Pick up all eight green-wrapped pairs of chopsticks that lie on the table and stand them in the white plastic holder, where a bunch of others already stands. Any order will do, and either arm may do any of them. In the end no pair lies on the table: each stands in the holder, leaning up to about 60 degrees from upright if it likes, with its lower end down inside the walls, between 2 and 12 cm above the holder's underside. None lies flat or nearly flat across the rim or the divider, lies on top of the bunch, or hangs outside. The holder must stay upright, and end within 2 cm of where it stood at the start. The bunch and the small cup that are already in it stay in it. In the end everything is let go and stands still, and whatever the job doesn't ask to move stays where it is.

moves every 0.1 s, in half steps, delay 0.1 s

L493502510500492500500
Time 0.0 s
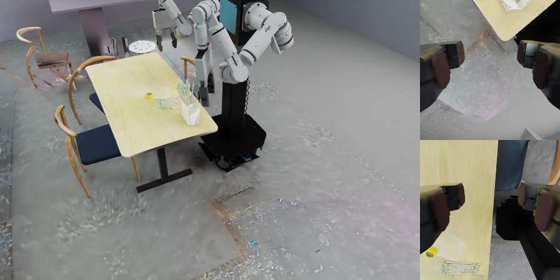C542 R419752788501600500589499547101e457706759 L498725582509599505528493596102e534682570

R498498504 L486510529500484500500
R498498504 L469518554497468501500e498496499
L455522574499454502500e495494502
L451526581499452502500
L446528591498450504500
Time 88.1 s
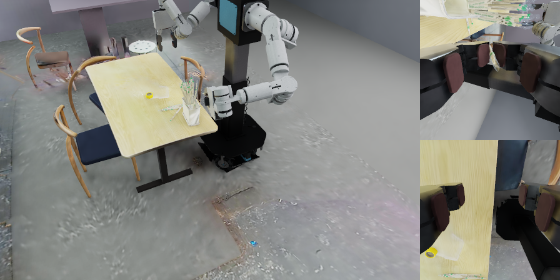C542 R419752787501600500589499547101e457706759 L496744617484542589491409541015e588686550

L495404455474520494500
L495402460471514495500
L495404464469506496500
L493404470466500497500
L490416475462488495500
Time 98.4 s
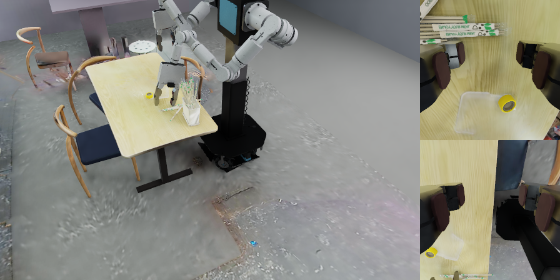C542 R419752787501600500589499547101e457706759 L425784652472595488412470464102e520717629

L531502513e526530529
L517502506e520524532
L506502510
L501480503
L500460500
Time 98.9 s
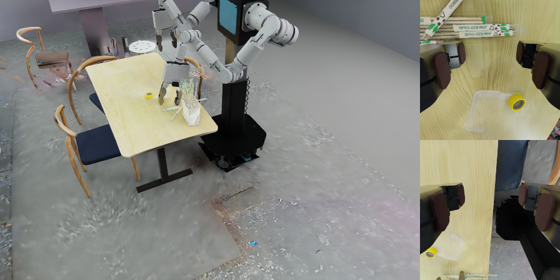C542 R419752787501600500589499547101e457706759 L433785654473595488412470464101e525722634

L521444526506502501500
L544434551512504499500
L567434567519514494500
L581436571524522487500
L585436562526528484500
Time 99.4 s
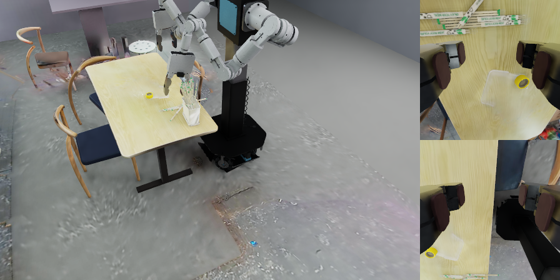C542 R419752787501600500589499547101e457706759 L444769665476597499408477467101e523720638

L587434554526532484500
L586432543529538486500e482478469
L586434534533544487500e485480463
L585440518536546491500
L582442514540548495500
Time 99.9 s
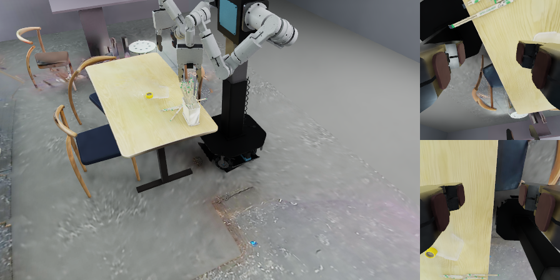C542 R419752787501600500589499547101e457706759 L467755678495596528400496495101e520716636

L581450509544548502500e519514438
L577456502547546508500e534524418
L576468486550542516500
L573476487554538522500
L568492485554530531500e599568440
